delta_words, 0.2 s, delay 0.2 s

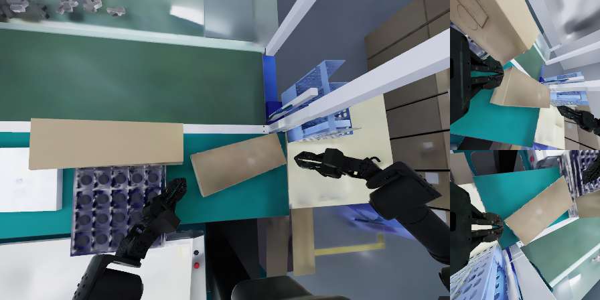R 429 712 48, -38 90 20, 32 -7 94, 0. L -9 715 -33, 48 60 64, 66 24 -71, 0. Camera 875, 19 98 11, 98 -19 0

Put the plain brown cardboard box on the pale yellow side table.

R right 3 down 3 away 23 tipaway 4 ccw 14 tipright 3 L right 7 down 5 away 2 tipaway 1 cw 10 tipleft 3
